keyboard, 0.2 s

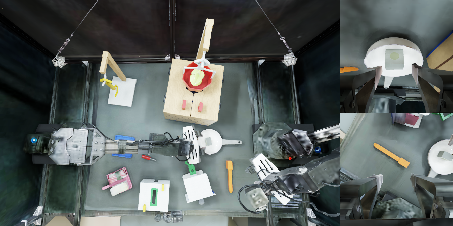R 282 669 -113, -22 97 -14, -53 1 85, 42. L 132 812 10, 52 85 11, -17 -2 98, 43. Camera 881, -2 98 17, 100 2 0

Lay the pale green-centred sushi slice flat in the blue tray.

R> x1 L> f1 x1
